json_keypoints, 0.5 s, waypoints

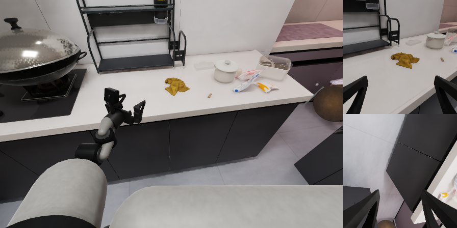R 307 -438 185, 36 20 -91, 75 52 41, 55. L 515 205 158, 90 -43 0, -43 -90 0, 90. Base. Camera 62 58 550, 69 0 -72, 0 -100 0
{"right": {"points": [263.4, -461.3, 294.7, 278.5, -457.4, 169.9, 334.9, -417.8, 200.8]}, "left": {"points": [406.4, 256.2, 158.8, 491.4, 155.4, 158.3, 538.3, 254.5, 158.6]}, "base": [0.0, 0.0, 0.000]}

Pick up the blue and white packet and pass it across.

{"right": {"points": [263.3, -461.3, 294.7, 278.6, -457.3, 169.9, 334.7, -418.0, 200.7]}, "left": {"points": [406.4, 256.2, 158.6, 491.4, 155.4, 158.2, 538.2, 254.2, 158.6]}, "base": [25.2, -2.9, 0.012]}
